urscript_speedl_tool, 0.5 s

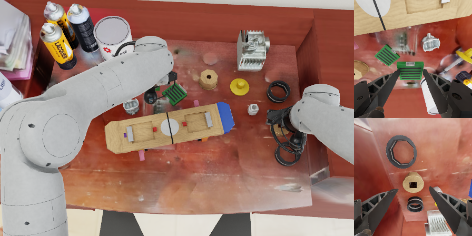R 322 897 346, 5 96 26, -99 0 16, 81. L -83 876 473, -9 94 32, -100 -9 -4, 60. Camera 972, 0 93 38, 100 0 0

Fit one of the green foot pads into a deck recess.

speedl(in_tool([0.000, 0.000, 0.000, 0.00, 0.00, 0.00]), a=5) # right
rq_move(7) # right
speedl(in_tool([-0.039, -0.085, -0.014, 0.25, -0.24, 0.45]), a=5) # left
rq_move(197) # left
